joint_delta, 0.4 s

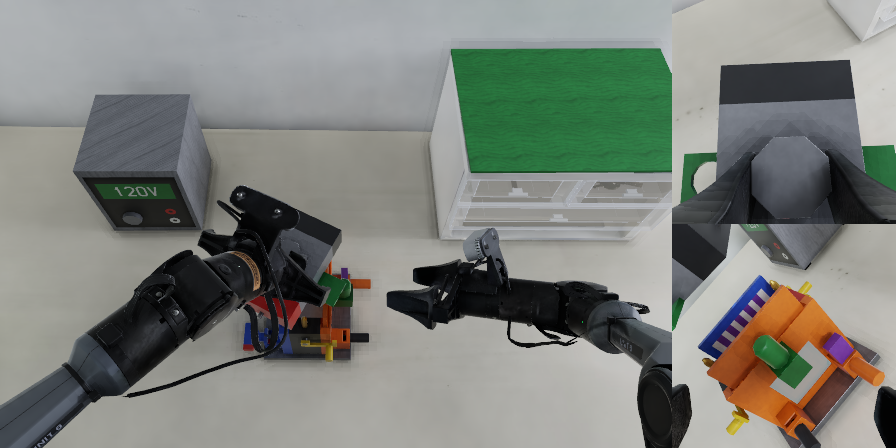R joints 0 101 -41 92 63 -101, 318 -98 158, 28 89 -36, 63 -45 -63, 98. L joints -42 82 -66 13 40 -19, 316 70 251, 57 -29 -77, -46 -89 0, 36. Camera 4 4 865, 51 0 -86, 1 -100 0

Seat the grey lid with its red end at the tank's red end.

R500500500500500500501 L474527475559539384464
